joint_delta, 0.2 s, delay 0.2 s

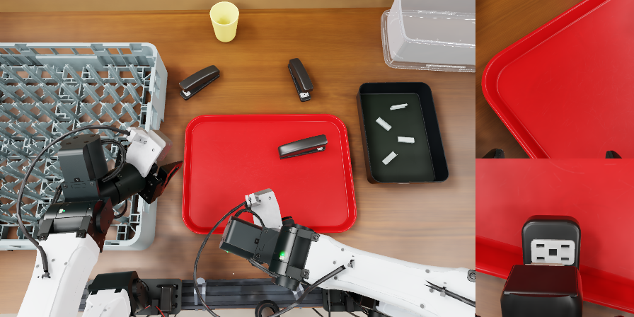R joints 68 82 44 -43 14 52, 123 -33 67, 26 5 -96, 27 -96 2, 58. L joints 6 58 31 -22 37 33, 268 167 158, 57 -56 -60, -67 -74 5, 46. Camera 64 30 785, 31 0 -95, -2 -100 0

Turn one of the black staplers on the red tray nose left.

R491538481545495488501 L500500500500500500499
